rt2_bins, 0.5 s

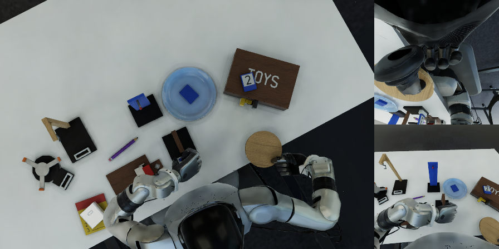R 52 -259 36, 50 86 -2, 2 1 100, 8, tips -3 -78 132, -4 -100 129, 5 -76 88, 19 -80 86, 30 -85 75. L 170 -11 102, 51 1 -86, -22 -97 -13, 52, tips -6 65 137, -7 132 134, 7 79 84, 22 81 85, 36 82 77. Camera 183 -22 1339, 6 -3 -100, -40 -92 0

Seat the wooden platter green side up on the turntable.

0 128 127 131 128 128 128 255 128 128 128 128 128 128 128 128 128 128 128 128 128 128 128 128 128 128 128 128 128 88 128 128 128 128 128 128 128 128 128 128 128 128 128 128 128
